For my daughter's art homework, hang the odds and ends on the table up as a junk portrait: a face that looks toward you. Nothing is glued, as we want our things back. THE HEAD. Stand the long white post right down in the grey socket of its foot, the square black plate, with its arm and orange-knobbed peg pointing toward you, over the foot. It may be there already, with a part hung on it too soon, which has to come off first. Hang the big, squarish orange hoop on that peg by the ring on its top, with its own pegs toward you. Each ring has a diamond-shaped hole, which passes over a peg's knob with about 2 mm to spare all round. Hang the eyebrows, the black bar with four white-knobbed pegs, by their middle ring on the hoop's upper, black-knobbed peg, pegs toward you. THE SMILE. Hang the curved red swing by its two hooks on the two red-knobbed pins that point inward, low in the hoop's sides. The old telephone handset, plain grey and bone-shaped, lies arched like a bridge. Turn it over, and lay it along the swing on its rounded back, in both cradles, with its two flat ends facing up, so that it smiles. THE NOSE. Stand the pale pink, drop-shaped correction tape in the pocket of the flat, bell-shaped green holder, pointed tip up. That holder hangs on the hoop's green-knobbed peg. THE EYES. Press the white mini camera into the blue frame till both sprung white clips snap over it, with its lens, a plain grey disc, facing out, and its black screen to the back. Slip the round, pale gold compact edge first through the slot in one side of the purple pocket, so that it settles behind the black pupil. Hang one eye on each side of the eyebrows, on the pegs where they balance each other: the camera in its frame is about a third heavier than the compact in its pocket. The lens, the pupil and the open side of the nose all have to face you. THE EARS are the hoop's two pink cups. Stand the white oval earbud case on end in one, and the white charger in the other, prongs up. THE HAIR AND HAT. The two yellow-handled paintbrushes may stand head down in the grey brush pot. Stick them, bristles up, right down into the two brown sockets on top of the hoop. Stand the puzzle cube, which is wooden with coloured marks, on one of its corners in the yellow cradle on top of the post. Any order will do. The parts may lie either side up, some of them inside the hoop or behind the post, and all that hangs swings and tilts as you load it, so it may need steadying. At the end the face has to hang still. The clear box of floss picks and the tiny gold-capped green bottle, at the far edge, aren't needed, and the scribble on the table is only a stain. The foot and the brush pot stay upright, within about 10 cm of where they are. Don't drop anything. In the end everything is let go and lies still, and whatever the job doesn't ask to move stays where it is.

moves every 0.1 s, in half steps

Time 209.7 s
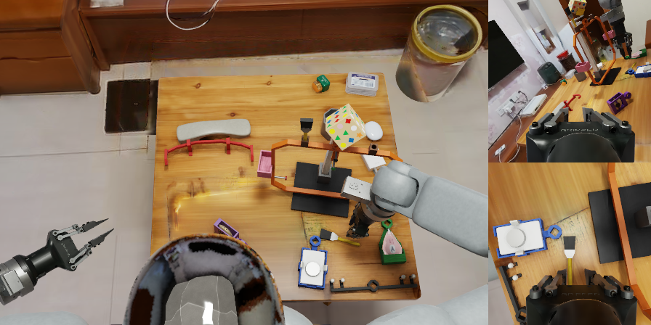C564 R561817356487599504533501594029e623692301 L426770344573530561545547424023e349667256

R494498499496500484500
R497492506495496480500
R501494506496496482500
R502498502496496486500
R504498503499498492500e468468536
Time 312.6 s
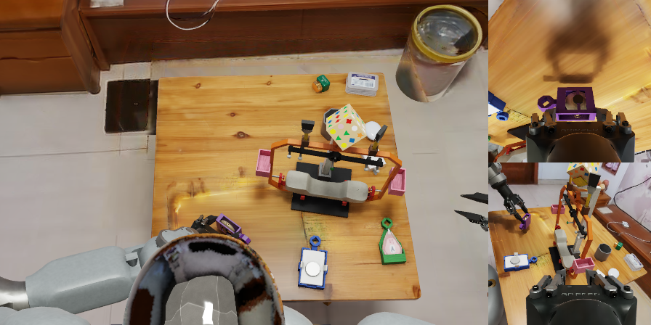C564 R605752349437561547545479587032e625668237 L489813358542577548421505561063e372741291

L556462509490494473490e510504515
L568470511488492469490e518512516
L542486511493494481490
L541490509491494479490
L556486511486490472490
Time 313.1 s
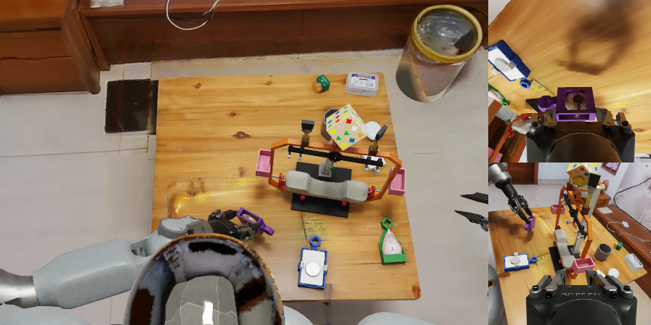C564 R605752349437561547545479587032e625668237 L503806361557569545422529555063e375744293

L541488509491492481490
L541490509491494481490
L558486511488492471490
L541488509491494479490
L539492507491492481490
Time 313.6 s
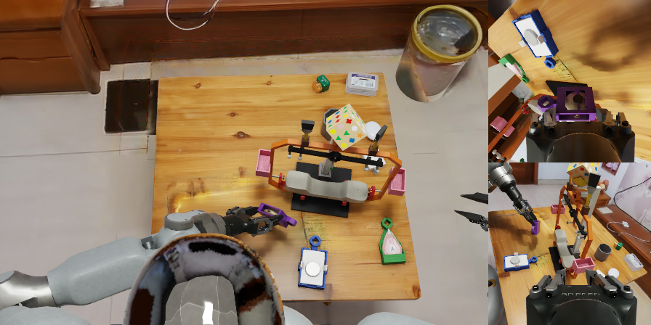C564 R605752349437561547545479587032e625668237 L515802363567560543426549547063e381749293

L558484513488490473490
L545490506491494479490
L538492511491494479490
L554486511486492472490
L543488506491494481490
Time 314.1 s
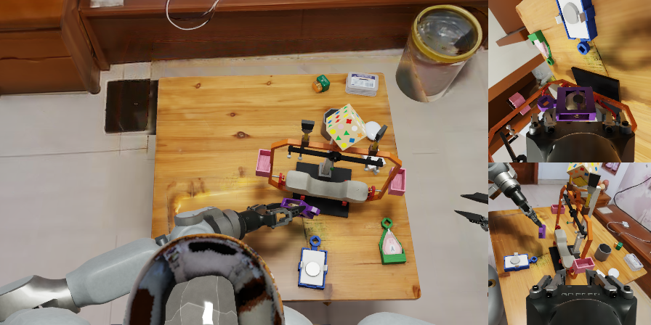C564 R605752349437561547545479587032e625668237 L529797365577548542437569537063e389755292

L539492509491492481490e534526485
L556484513488490471490e546534482
L543490506489494479490
L538494509489494481490
L554484515488490471490
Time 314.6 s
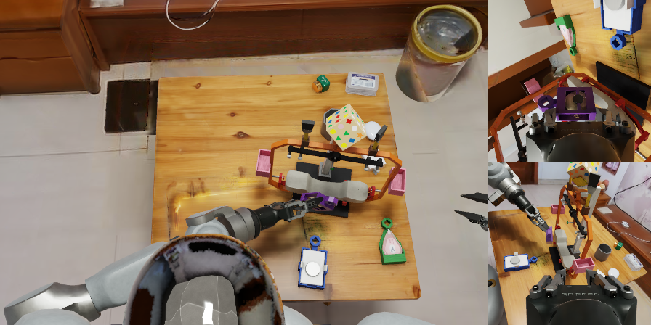C564 R605752349437561547545479587032e625668237 L541792368583534544452583527063e398761289

L545490506491494479490
L539496507489494481490
L552486513486490474490
L543490506491494479490
L535496507492494483490
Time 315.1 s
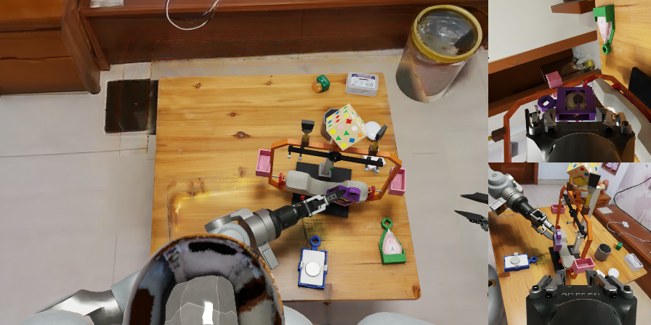C564 R605752349437561547545479587032e625668237 L553788370586521547468593517063e410766287

L538492513489492479490
L547486504491494479490
L521500505494496489490
L517502504495496491490e511500511
L519496506495496491490e514498514
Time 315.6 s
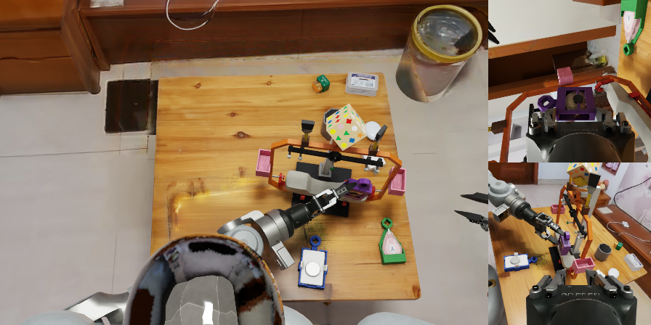C564 R605752349437561547545479587032e625668237 L559786372586512550480598510063e417768286

L526494501497500490490
L520496501497498490490
L512500502495498495490
L510498501497498494490e504496516
L510498503497498494490e501494520
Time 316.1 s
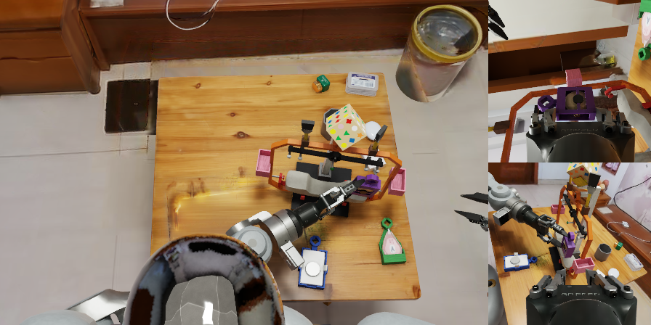C564 R605752349437561547545479587032e625668237 L565784373586507551488599506063e421768288

L512502498
L510500501497498496490
L510496499
L506500497e499496510
L502504500e496496513
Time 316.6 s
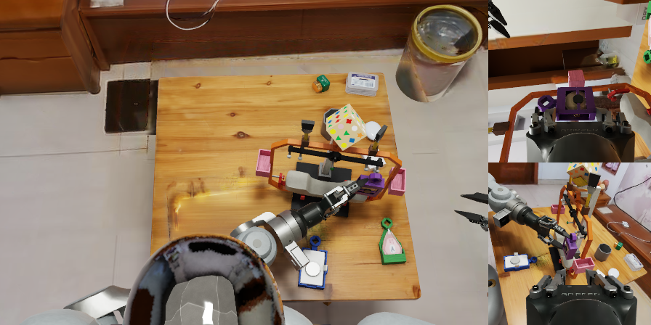C564 R605752349437561547545479587032e625668237 L566783373585506552490599504063e422768290

L502504498
L500504498
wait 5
L503502506498502498490
L507502509
L505500509
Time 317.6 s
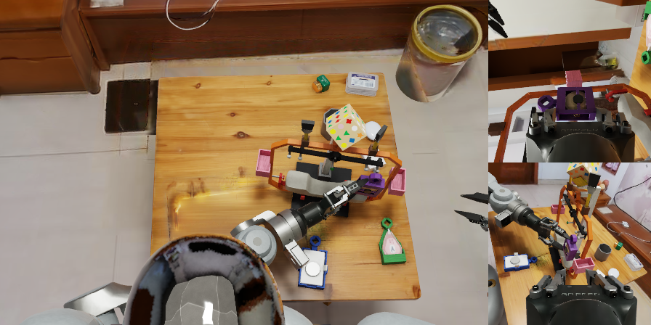C564 R605752349437561547545479587032e625668237 L567784373586506551491599504063e422768292

L503494504e500496512
L501496510e499494520
L504496518
L504498514
L503498510
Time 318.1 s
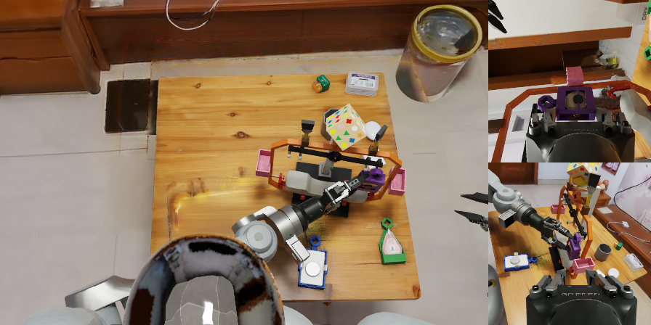C564 R605752349437561547545479587032e625668237 L568784376586506551491599504063e422766295

L504496512
L504496516e499490526
L503496510e495488527
L503500506
L501502508
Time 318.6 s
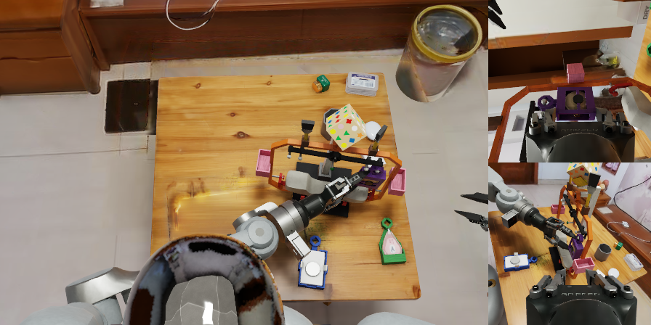C564 R605752349437561547545479587032e625668237 L568784379586506551491600504063e422765299

L502498512
L503496510
L503494506e498492516
L503494504e498492514
hold
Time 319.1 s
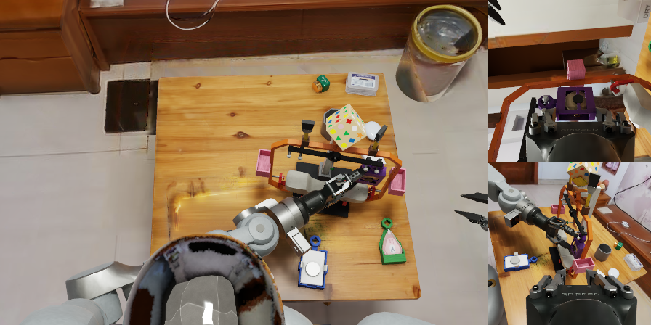C564 R605752349437561547545479587032e625668237 L568784380586506551491600504063e422764302

hold
hold
L498510500
L494522501
L492528499
L492526497
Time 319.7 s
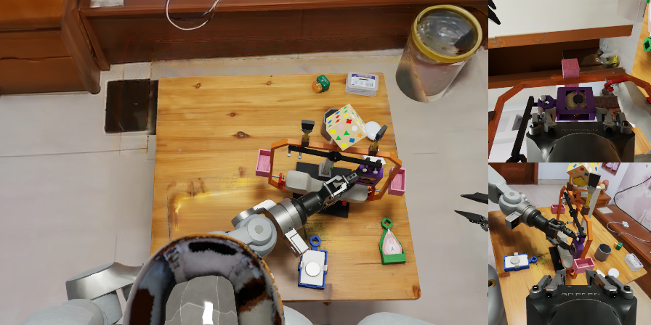C564 R605752349437561547545479587032e625668237 L567787381586505551491600504063e422764301

L494520497e493494509
L496514499e492492515
L498508500
L496508501
L496512501
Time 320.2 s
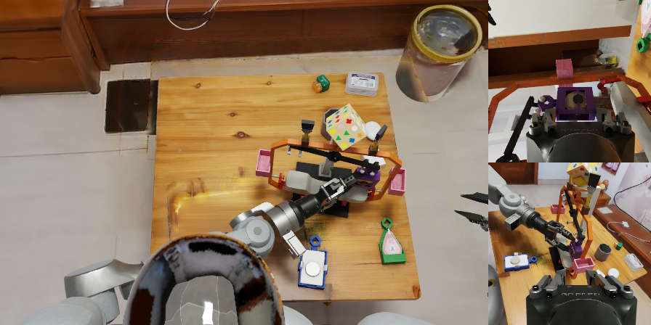C564 R605752349437561547545479587032e625668237 L566789381586506551491600504063e421763303

L496514501
L496514499
L497510496
L499506496e495494511
L500504498e495494511
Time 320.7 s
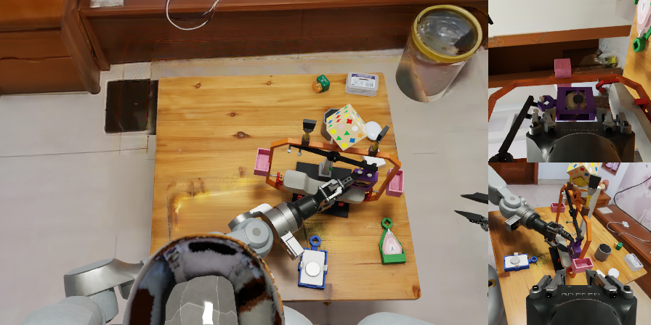C564 R605752349437561547545479587032e625668237 L565791381586505551492600504063e421763303

hold
hold
hold
hold
L500502498500500502514
L500502498500500502510
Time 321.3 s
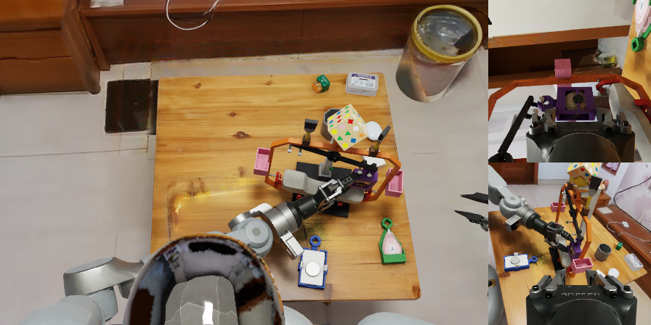C564 R605752349437561547545479587032e625668237 L565792380586506551491599504067e420762304

L500500498500500500508
hold
hold
hold
hold
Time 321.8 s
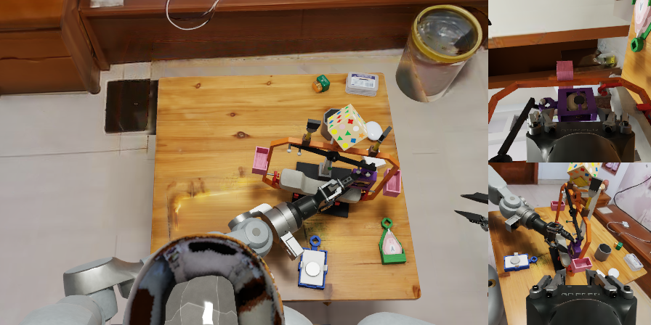C564 R605752349437561547545479587032e624668237 L565792380586506551491599504071e419762304

R486512498494508501540 L482498488
R473526495490514499540 L465496478
R454540488486520498540 L448496472496500499500
R446548487483524496522 L441490467494500497500
R454534484488514498511 L457490477
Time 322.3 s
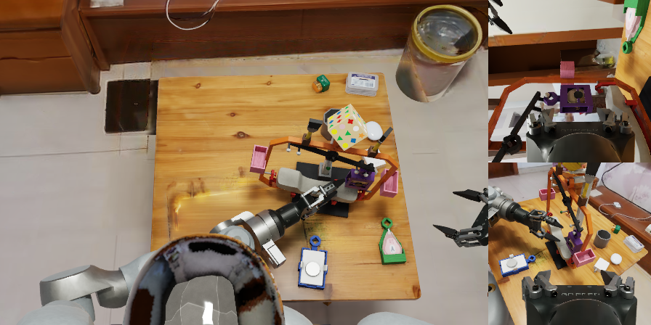C564 R597760349446567551558486580083e623665235 L554791375586507551491600501071e408762299

R458528485490512499500 L457486483491498495500
R464532491488518498500 L444482485485496492500
R454536488486518500500 L431486485485494494500
R464522491492510499500 L456486488491496495500
R466524490492510499500 L458484487489496493500
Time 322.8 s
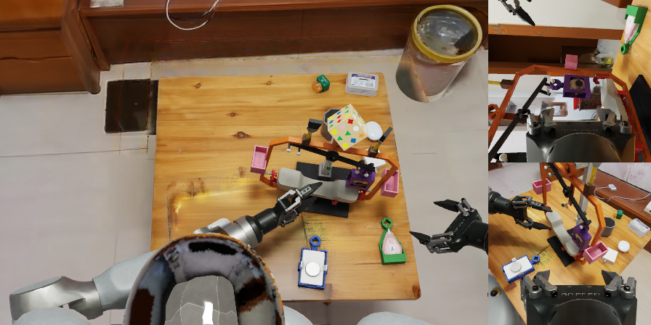C564 R590767347455573551569492572084e622663234 L541789372584508553496599490071e396759293

R465532493488518498500 L442484485485496492500
R452536488486518500500e504492516 L431486483485496494500
R461524491492510501500e504492514 L456486488491496495500
R464526489492510499500 L458484487491496495500e469490464
R463532493488518498500 L444484485487496494500e458482457
